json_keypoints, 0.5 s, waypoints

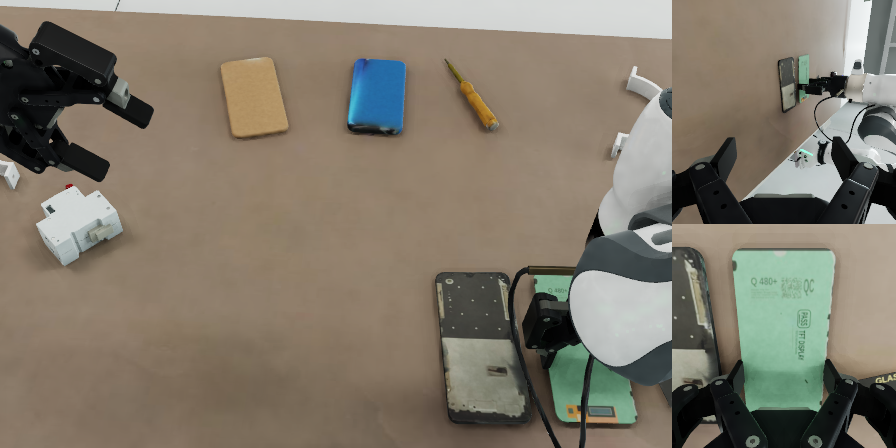R 412 -224 3, -2 1 -100, 5 -100 -1, 79. L 461 208 228, -6 -81 -59, -4 -59 81, 87. Camera 9 4 717, 62 4 -79, 7 -100 1
{"right": {"points": [413.6, -225.9, 123.1, 409.0, -175.3, 3.8, 414.4, -273.7, 2.5]}, "left": {"points": [467.8, 304.9, 298.5, 458.9, 176.6, 271.0, 463.2, 239.8, 184.4]}}

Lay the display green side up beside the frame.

{"right": {"points": [411.4, -231.5, 118.2, 408.4, -188.2, -2.1, 414.7, -276.0, -1.6]}, "left": {"points": [467.9, 305.4, 297.8, 458.9, 177.0, 270.4, 463.3, 240.4, 183.5]}}
